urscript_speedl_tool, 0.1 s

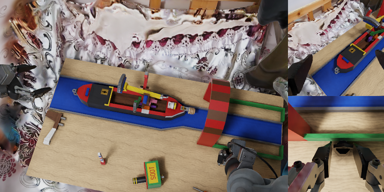R 288 1140 290, 10 86 49, 98 0 -21, 32. L -304 914 462, 71 50 49, 59 -6 -80, 91. Camera 1290, 0 92 40, 100 0 0

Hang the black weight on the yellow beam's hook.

speedl(in_tool([0.001, 0.000, -0.005, 0.00, 0.00, 0.00]), a=5) # right
rq_move(255) # right
speedl(in_tool([0.000, 0.000, 0.000, 0.00, 0.00, 0.00]), a=5) # left
rq_move(24) # left
